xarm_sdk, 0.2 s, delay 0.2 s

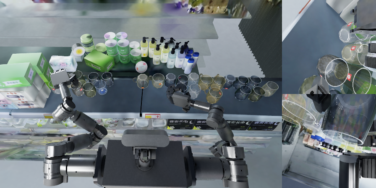R 512 -246 94, 90 -38 -23, -42 -89 -19, 73, tips -58 -51 145, -85 -144 146, -53 -149 141, -6 -90 63. L 525 505 145, 13 -15 -98, 56 83 -5, 95, tips -59 62 141, -79 166 130, -60 196 128, -11 105 33. Camera -160 7 1013, 57 2 -82, 2 -100 -1
right.set_servo_cartesian([511.7, -246.2, 93.8, -139.7, -72.5, -64.4])
right.set_gripper_position(503)
right.move_thumb(-58.2, -51.4, 145.1)
right.move_index(-85.4, -143.8, 146.3)
right.move_middle(-53.1, -148.6, 140.8)
right.move_ring(-5.7, -90.0, 63.4)
left.set_servo_cartesian([525.1, 505.0, 144.6, -177.3, 11.1, 146.2])
left.set_gripper_position(629)
left.move_thumb(-58.8, 61.7, 141.5)
left.move_index(-79.4, 166.0, 130.3)
left.move_middle(-59.9, 196.3, 127.9)
left.move_ring(-11.0, 105.0, 32.8)

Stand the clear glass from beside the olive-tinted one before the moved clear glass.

right.set_servo_cartesian([512.7, -249.6, 92.1, -139.8, -72.5, -64.2])
right.set_gripper_position(144)
right.move_index(-85.4, -143.7, 146.3)
right.move_middle(-53.0, -148.5, 140.9)
right.move_ring(-5.7, -90.2, 63.9)
left.set_servo_cartesian([523.9, 506.2, 140.8, -177.2, 10.8, 146.4])
left.set_gripper_position(636)
left.move_thumb(-58.7, 62.3, 141.2)
left.move_index(-79.1, 165.4, 130.3)
left.move_middle(-59.5, 195.6, 128.1)
left.move_ring(-11.2, 105.0, 32.1)
